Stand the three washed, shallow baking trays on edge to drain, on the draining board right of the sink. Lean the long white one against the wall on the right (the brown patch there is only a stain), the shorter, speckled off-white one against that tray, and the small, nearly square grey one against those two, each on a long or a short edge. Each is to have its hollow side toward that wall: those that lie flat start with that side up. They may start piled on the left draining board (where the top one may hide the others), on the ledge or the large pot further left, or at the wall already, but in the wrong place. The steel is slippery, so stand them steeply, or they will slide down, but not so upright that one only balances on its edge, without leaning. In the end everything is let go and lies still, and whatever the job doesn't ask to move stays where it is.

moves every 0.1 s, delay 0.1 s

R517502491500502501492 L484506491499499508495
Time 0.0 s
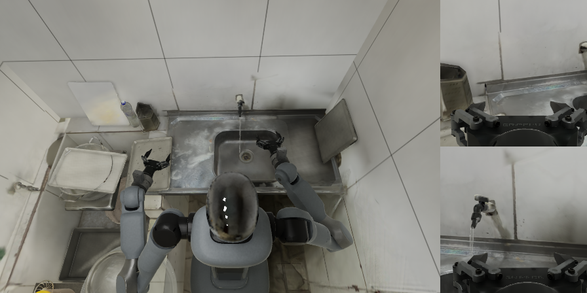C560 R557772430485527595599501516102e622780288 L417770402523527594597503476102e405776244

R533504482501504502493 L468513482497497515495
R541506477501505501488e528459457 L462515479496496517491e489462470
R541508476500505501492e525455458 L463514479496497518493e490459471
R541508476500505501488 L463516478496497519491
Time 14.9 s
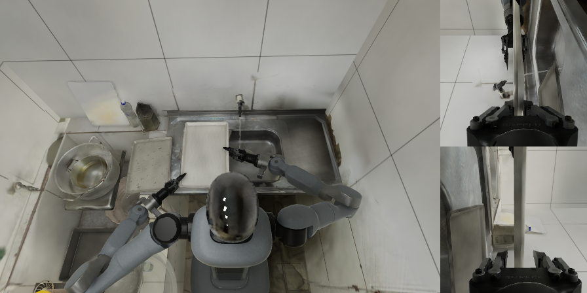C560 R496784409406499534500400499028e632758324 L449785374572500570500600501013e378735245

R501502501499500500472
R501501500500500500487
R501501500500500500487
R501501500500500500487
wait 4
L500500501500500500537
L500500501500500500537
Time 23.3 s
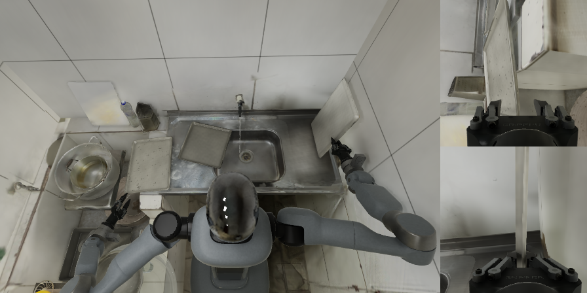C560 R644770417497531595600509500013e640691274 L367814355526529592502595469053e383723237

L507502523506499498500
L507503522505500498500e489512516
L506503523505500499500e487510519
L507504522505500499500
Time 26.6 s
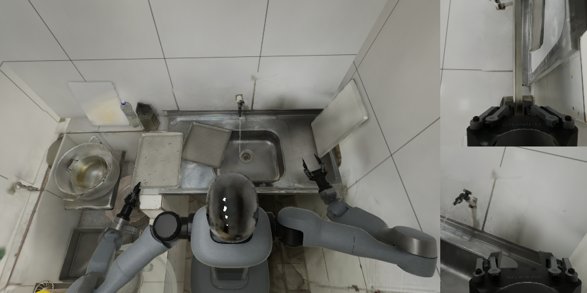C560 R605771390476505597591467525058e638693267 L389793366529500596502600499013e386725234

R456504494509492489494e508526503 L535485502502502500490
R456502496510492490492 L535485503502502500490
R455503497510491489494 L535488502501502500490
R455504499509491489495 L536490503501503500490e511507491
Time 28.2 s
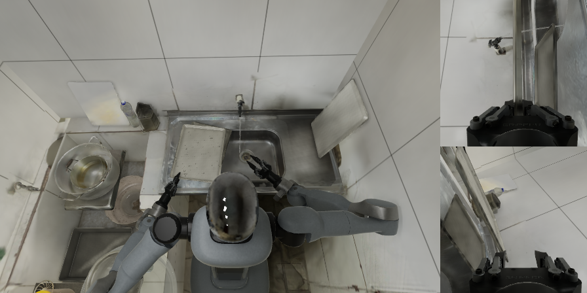C560 R526776392423491563526405518046e645730303 L443787377541501591499600499013e391738231

R459503511511491488500e493523526 L507493501
R464508511510492489500e492522525 L502495501
R472513513509493490500 L502495501
R481522514507493490500 L502495501
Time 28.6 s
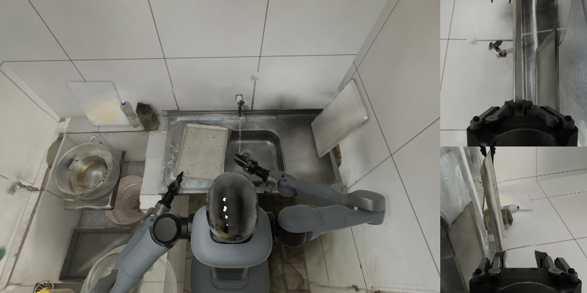C560 R512778394415495552510401507046e643737312 L445787377541501591500600499013e391740232

R488525516507494491500 L502495501
R496518511504497494500 L501496500
R501508506 L501498500
R502503502
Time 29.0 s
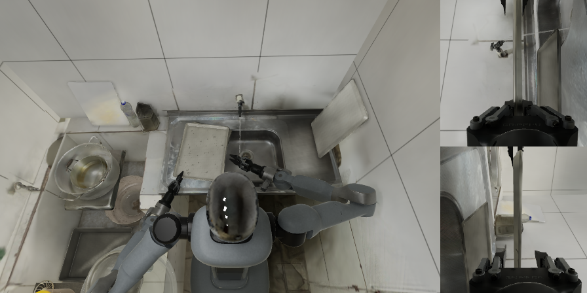C560 R506785398411499546500400500046e639741320 L445786377542500591500600500013e390740232

R501502501
R501502501
R501502501
R501501501
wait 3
R492501506
R484501512
R478498513
R479497513
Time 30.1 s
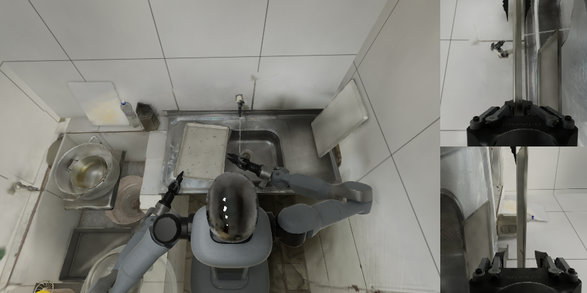C560 R502786401411501546499400500046e637743324 L445786377542500591500600500013e390740232

R478498512501500500494
R478498513500500500494
R487497508500500501460
R496497503501500501460
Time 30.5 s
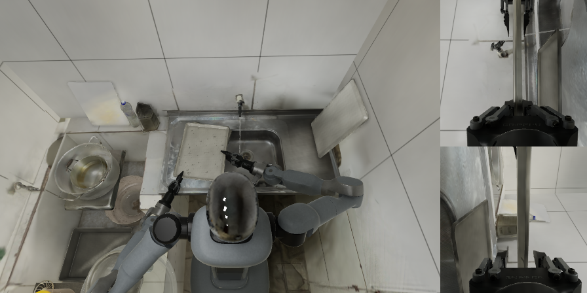C560 R494786406411500546500400500028e633747331 L445786377542500591500600500013e390740232

R500499501500500500471
R500499500500500500487
R500499500500500500487
R500499500500500500487
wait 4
L500500500500500500537
L500500500500500500537
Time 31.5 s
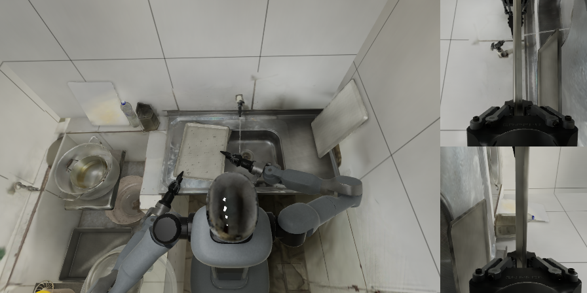C560 R494786406411501546499400500013e633747332 L445785377541499591501600501018e390740232

L500501500500500501531
L499503500500500501513
L499503500
L499502500
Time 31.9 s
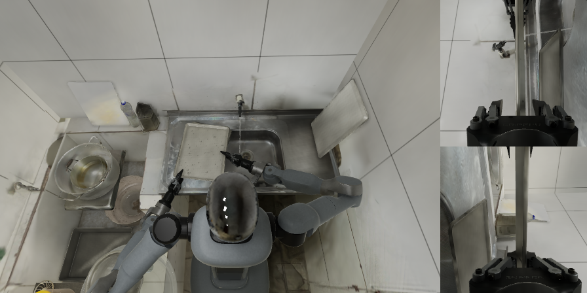C560 R494786406411501546499400500013e633747331 L445785377542499591500600501049e390740232

hold
hold
R511498497 L490501488
R523497493500500501490 L480501476
R532493486495505506490 L473502475
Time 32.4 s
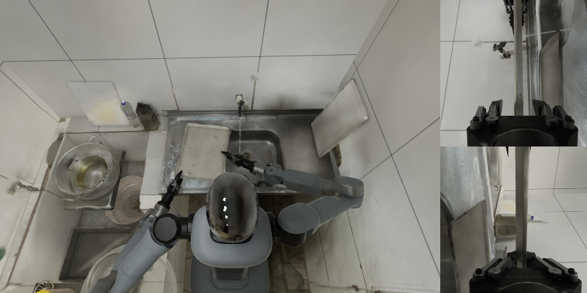C560 R498784405411500546500400500013e635745327 L442785373542499591500600501049e391736230

R534490477491508510490 L473500479
R533489469489508512490 L471496487
R534488470489509512490 L468494492
R534487470489509512490 L468492496
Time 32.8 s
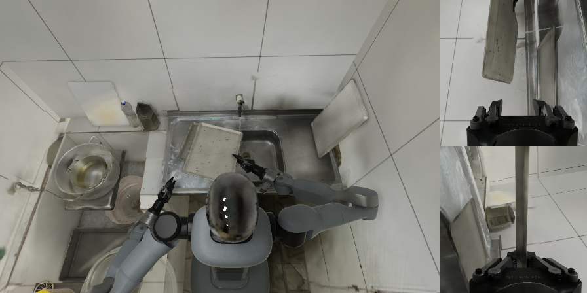C560 R514779396419493558517402513013e642738313 L431783366542499591500600501049e394727226

R534487469489509513490 L467492498e509495492
R534488470489509513490 L467491498e511500491
R534489471488508513490 L466491499
R535489475488509513490 L479495499
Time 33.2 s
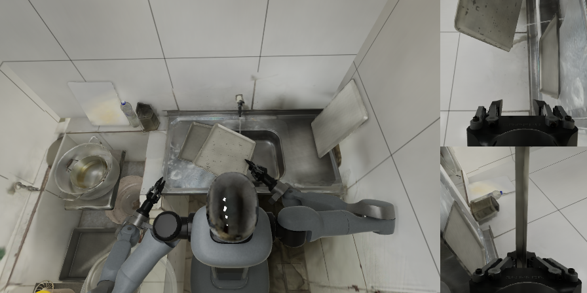C560 R527774386428489568535409522013e646729299 L420780365542499591500600501049e396725224

R536490479488509512490 L492499499
R536491483489509512490 Le507507495
R538491486489509512490 Le507508495
R539493490489509513490
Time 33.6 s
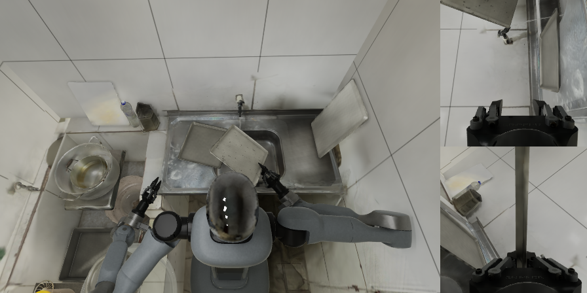C560 R543769379440489579555422530013e646716286 L416780365542499591500600501049e397724223

R541494494489509512490
R541495498489509512490
R542495501489509512490e491467485
R542495505489509512490e490468489
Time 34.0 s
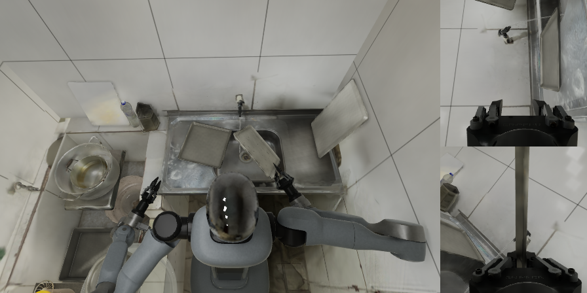C560 R561766379454492588573440533013e643703276 L416779365542499591500600501049e398725223

R541496508490508512490
R543496512490508512490
R545497515490509511490
R546496517491509510490
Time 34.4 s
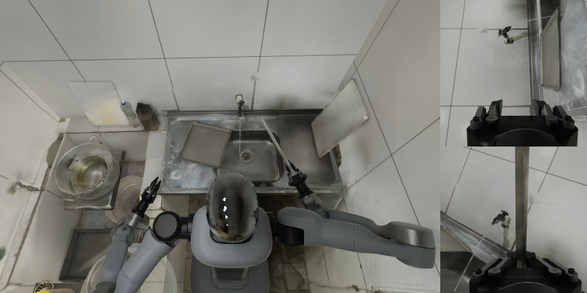C560 R579765383467500595587461530013e639692271 L416779365542499591500600501049e398725223

R544496517491508511490
R546496517491508511490
R546495517491508511490e488490482
R546495518491508511490e490497476
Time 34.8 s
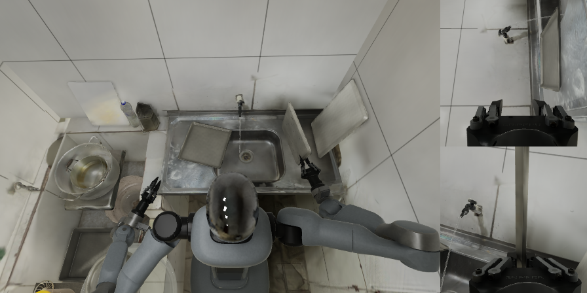C560 R598765391480512597596482522013e635683269 L416779365542499591500600501049e398725223

R548491519492509511490
R548491519491508511490
R548491519491508511490
R547492518493508509490e500508491
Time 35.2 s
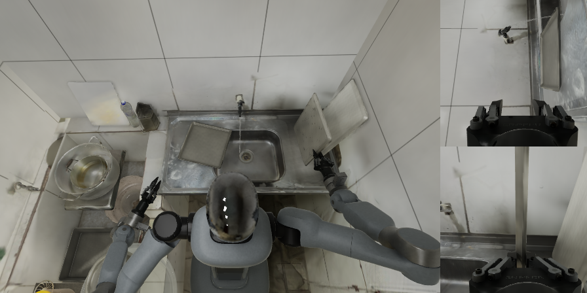C560 R617765398489525596599504510013e632682262 L416779365542499591500600501049e398725223

R545493517494508508490e503510494
R536498513497505506490
R528502508499502503490
R523510503
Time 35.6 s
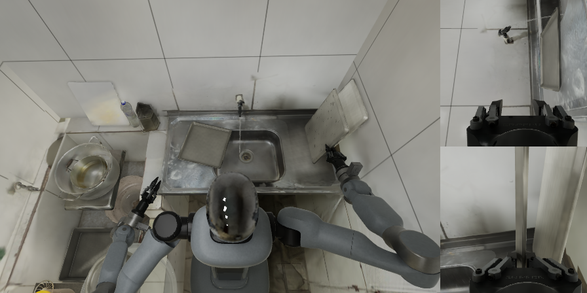C560 R634765404495533594599515500013e633685261 L416779365542499591500600501049e398725223

R522511501
R513508500
R506503501
hold
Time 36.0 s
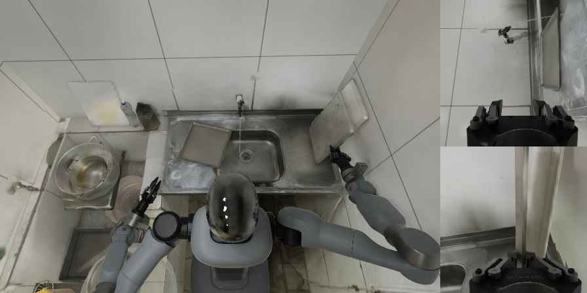C560 R639768404495534594599515499013e634687263 L416779365542499591500600501049e398725223

hold
hold
hold
hold
hold
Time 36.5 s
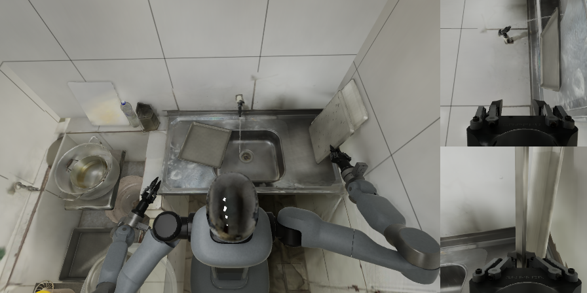C560 R639768404495533594599515499013e634687263 L416779365542499591500600501049e398725223

hold
R500503500
R500506500
R500507499
R501507499
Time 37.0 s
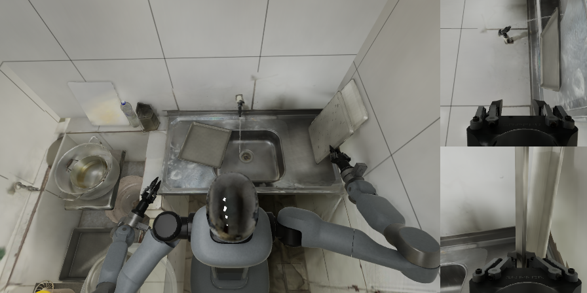C560 R639770404495533594599516500013e635687264 L416779365542499591500600501049e398725223

R501507500
R500507500
R500507500
R501507500
